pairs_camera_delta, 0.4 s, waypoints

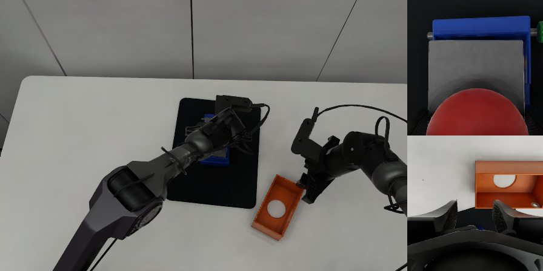R 238 93 872, -22 31 92, -48 79 -38, 45. L 31 3 992, -9 10 99, 99 11 8, 62. Camera 952, 0 -44 -90

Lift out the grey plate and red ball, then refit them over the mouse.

R: grip=-1 | L: position x=+2 y=-4 z=+6 rotation rx=+1.6 ry=+2.8 rz=-1.3 grip=-15
